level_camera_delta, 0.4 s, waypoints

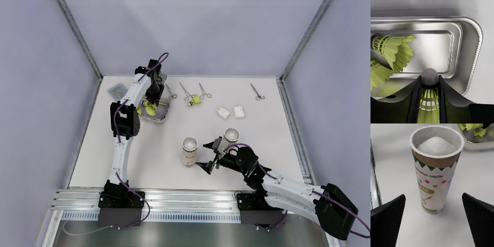R 66 813 336, -91 12 41, 41 -3 91, 84. L -166 884 666, 7 97 24, 95 0 -30, 20. Camera 963, -1 86 52, 100 1 0

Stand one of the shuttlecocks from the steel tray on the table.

R500500500500500500501 L510497507507501499499
